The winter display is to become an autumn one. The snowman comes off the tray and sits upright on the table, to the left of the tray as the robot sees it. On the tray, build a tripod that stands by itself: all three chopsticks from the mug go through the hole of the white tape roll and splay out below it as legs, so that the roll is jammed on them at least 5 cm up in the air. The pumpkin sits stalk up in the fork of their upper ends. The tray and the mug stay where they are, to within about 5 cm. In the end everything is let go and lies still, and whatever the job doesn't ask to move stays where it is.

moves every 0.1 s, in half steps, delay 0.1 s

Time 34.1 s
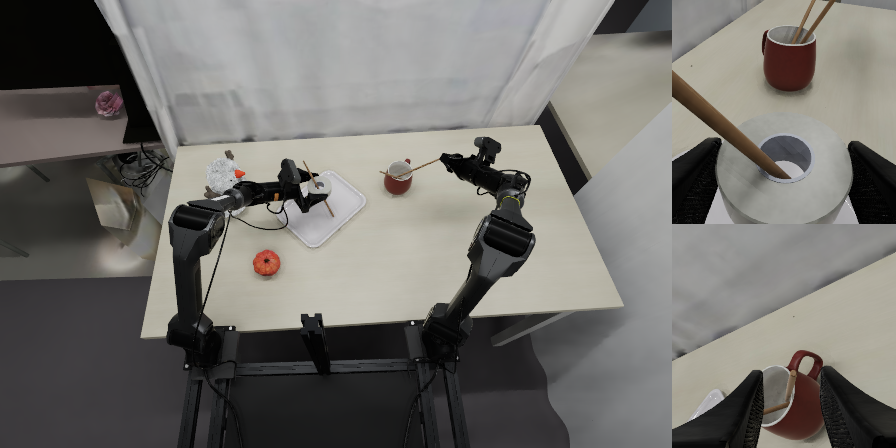C561 R580710418455545577579560511033 L489726404587534536539498408074

R480532529498498500500
R487526523
R491520518
R495510512500500496467
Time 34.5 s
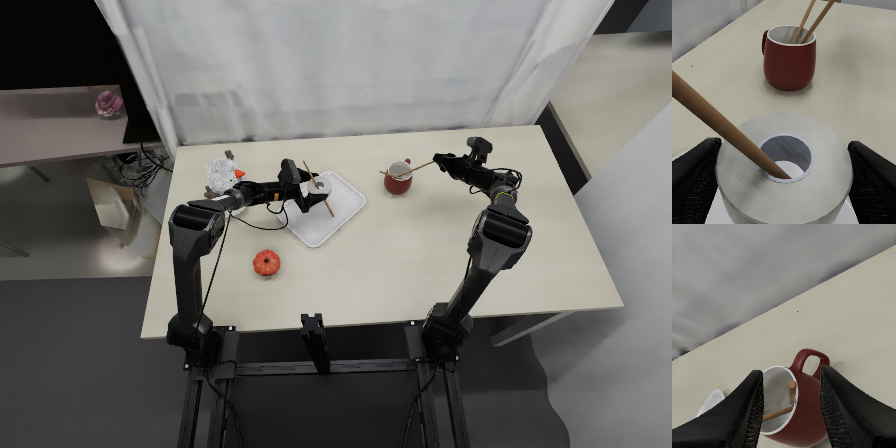C561 R577714422453545576578562511033 L489726404587534536539498408074

R500506508500500494467
R500502504500500494482
R500504502
R500504502
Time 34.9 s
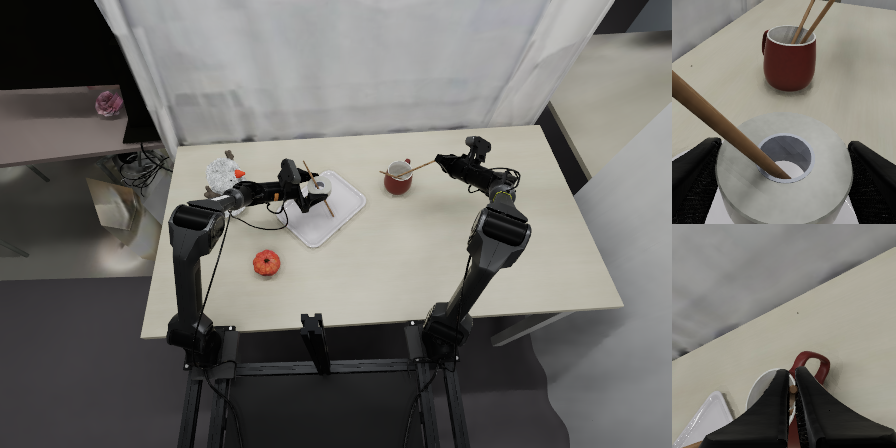C561 R576714422453545576578562512004 L489726404587534536539498408074

R500504502
R502496502500500494497
R504488502498500492497
R508466500497500488497
R512446501497502484497
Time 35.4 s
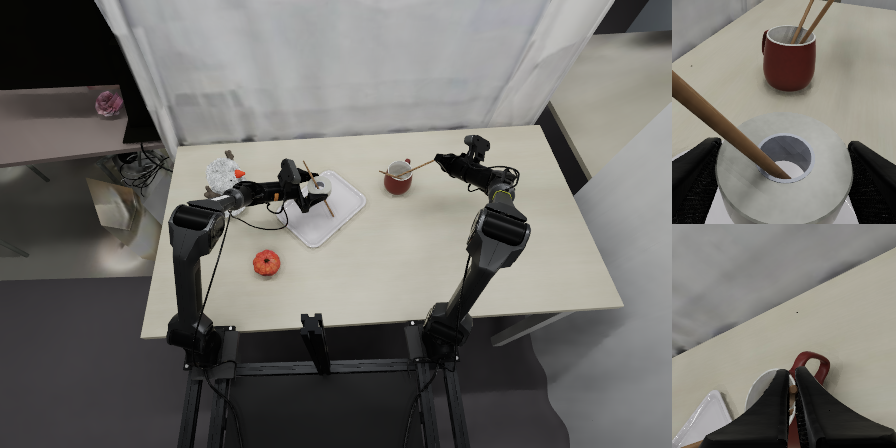C561 R576714423454546575579560512004 L489726404587534536539498408074

R512422499495502480497
R512406499495502478497
R510394499493502478497
R504386496493500476497
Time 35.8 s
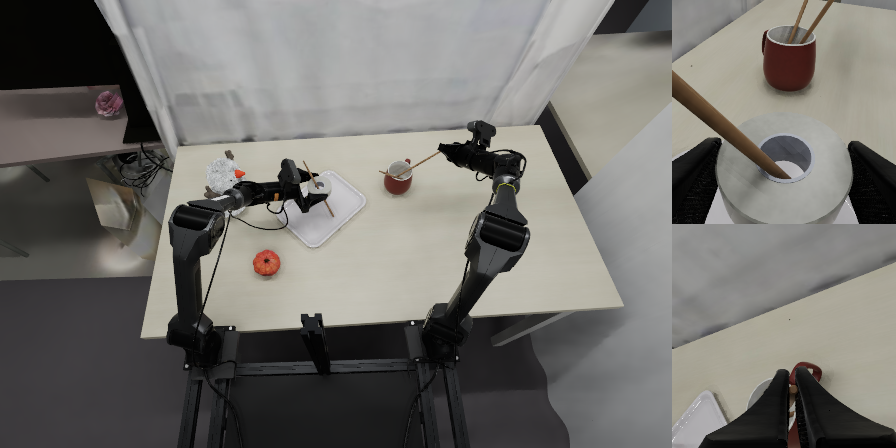C561 R579700425461554574587549509004 L489726404587534536539498408074

R487382487493496476497
R473380483493494476497
R447392471499490474497
R428404464503486474497
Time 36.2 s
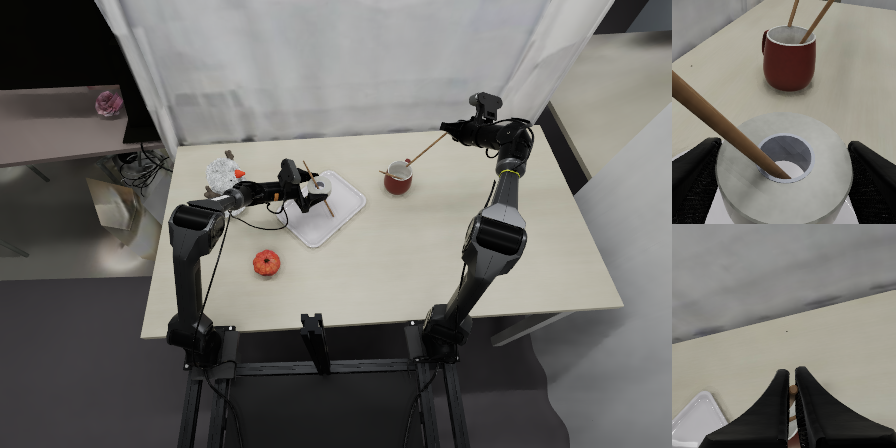C561 R577684424466561572592538511004 L489726404587534536539498408074

R422424460507482478497
R424438460509482480497
R428448462509482482497
R453464472507488488497
